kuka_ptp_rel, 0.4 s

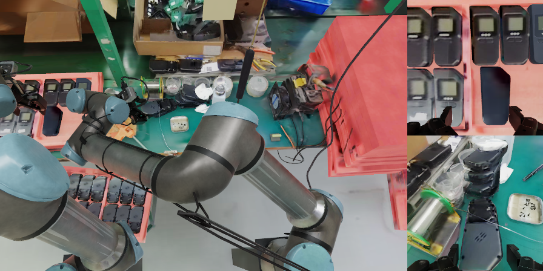R joints -31 -143 -65 -87 57 -42, 594 133 50, 28 -57 -77, -94 -33 -10, 67. L joints -57 -106 -105 -59 90 -145, 537 503 165, 0 0 -100, -2 -100 0, 80. Camera 69 -2 1035, 37 -8 -92, -8 -100 5

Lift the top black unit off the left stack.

R: PTP_REL {A1 -0.18, A2 -0.02, A3 -0.43, A4 0.56, A5 -0.07, A6 -0.20}
R: GRIP(67.2)
L: GRIP(80.0)
